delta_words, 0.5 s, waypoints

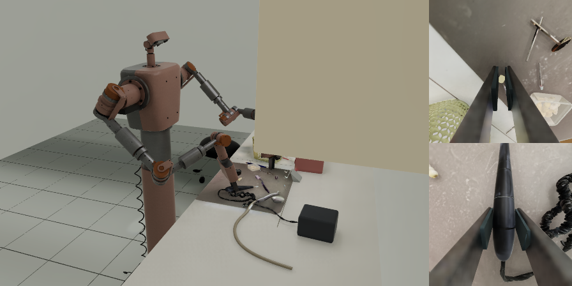R 100 839 1662, 33 94 10, 30 0 -95, 28. L 316 841 1921, 0 100 0, -81 0 -58, 8. Camera 859, 0 34 94, 100 0 0

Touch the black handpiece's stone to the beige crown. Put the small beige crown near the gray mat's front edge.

R left 2 up 18 tipaway 1 tipright 3 close 28 L left 1 up 13 away 2 close 8
